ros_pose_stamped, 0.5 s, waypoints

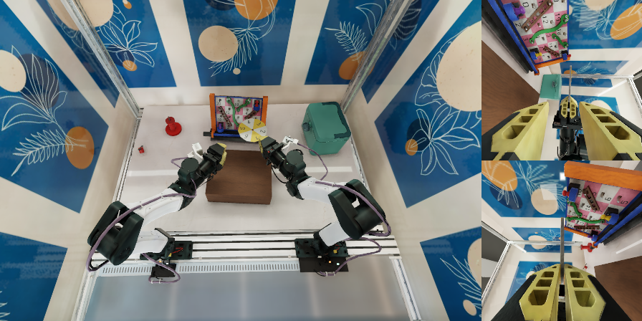R 374 -76 228, 82 57 2, 2 1 -100, 4. L 332 71 222, 79 -60 -9, 7 -7 100, 41. Camera -146 7 973, 50 0 -87, -2 -100 -1
right_pose: {position: {x: 0.3737, y: -0.0762, z: 0.2282}, orientation: {x: -0.619, y: 0.325, z: -0.334, w: 0.632}}
right_gripper: {position: 0.0042}
left_pose: {position: {x: 0.3321, y: 0.0706, z: 0.2217}, orientation: {x: 0.665, y: 0.325, z: 0.302, w: 0.602}}
left_gripper: {position: 0.0411}

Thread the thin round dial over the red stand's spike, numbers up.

right_pose: {position: {x: 0.3675, y: -0.0443, z: 0.2101}, orientation: {x: -0.647, y: 0.304, z: -0.297, w: 0.634}}
right_gripper: {position: 0.0000}
left_pose: {position: {x: 0.3298, y: 0.0646, z: 0.2379}, orientation: {x: 0.647, y: 0.299, z: 0.295, w: 0.636}}
left_gripper: {position: 0.0406}
